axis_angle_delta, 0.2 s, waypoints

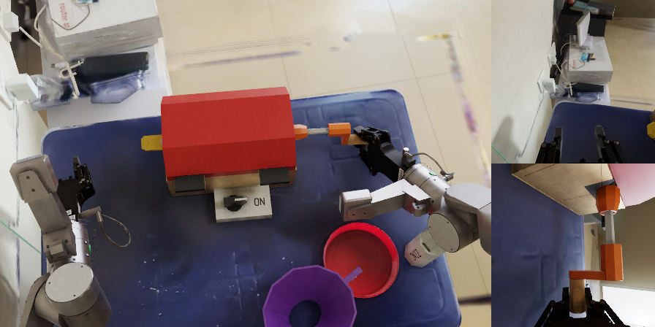R 543 -254 33, 81 37 -46, 50 -3 86, 18. L 506 260 146, 89 16 -43, 18 -98 0, 41. Camera 153 12 988, 36 -5 -93, -14 -99 0

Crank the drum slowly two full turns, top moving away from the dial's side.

right position: -1.5 0.3 0.3; rotation: 0.38 -0.41 0.83 1.3; gripper: 0.6
left position: 0.0 0.0 0.0; rotation: 0.00 -0.17 -0.98 0.4; gripper: 4.2
